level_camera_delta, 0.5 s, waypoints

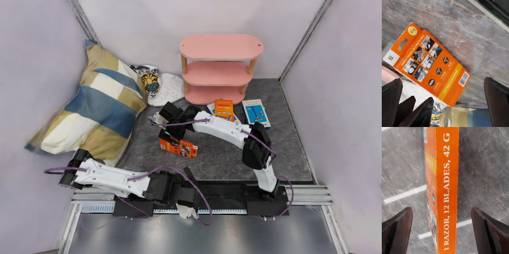R -97 719 350, -45 88 15, 33 0 94, 63. L -64 710 163, 23 92 33, -82 37 -44, 84. Camera 855, -2 87 50, 100 3 0

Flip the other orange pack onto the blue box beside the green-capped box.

R505552496500500500502 L500500500500500500501
